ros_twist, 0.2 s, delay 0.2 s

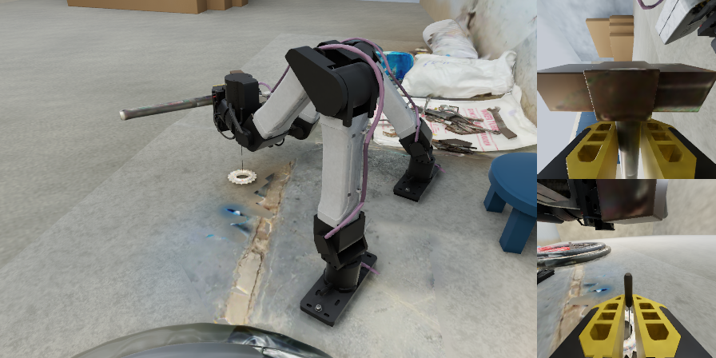R 411 12 105, 5 100 1, 100 -5 -1, 8. L 443 60 233, 84 -54 -2, -3 -1 -100, 20. Camera -194 741 583, 49 -69 -54, -81 -58 0

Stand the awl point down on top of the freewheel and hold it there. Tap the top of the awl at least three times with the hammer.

right_twist: {linear: {x: -0.002, y: 0.000, z: 0.003}, angular: {x: 0.00, y: 0.00, z: 0.00}}
right_gripper: {position: 0.000}
left_twist: {linear: {x: 0.000, y: 0.002, z: -0.084}, angular: {x: -0.01, y: -0.02, z: 0.01}}
left_gripper: {position: 0.000}
